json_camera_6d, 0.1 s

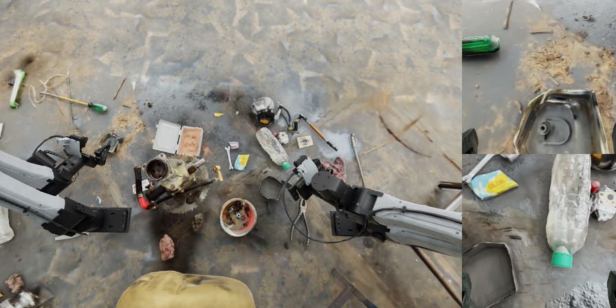R 222 68 716, -45 -30 84, 73 -67 15, 98. L -537 -42 809, 25 -68 68, 96 29 -7, 97. Camera 850, 1 -24 -97
{"right": {"position": [0.222, 0.068, 0.716], "rotation": [-0.519, -0.678, -0.521, 0.729, -0.669, 0.145], "gripper": 0.098}, "left": {"position": [-0.537, -0.042, 0.809], "rotation": [0.152, -0.670, -0.727, 0.955, 0.288, -0.067], "gripper": 0.097}}

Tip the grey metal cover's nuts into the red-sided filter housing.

{"right": {"position": [0.222, 0.068, 0.716], "rotation": [-0.519, -0.678, -0.520, 0.729, -0.669, 0.145], "gripper": 0.098}, "left": {"position": [-0.528, -0.040, 0.778], "rotation": [0.161, -0.633, -0.757, 0.935, 0.343, -0.088], "gripper": 0.098}}
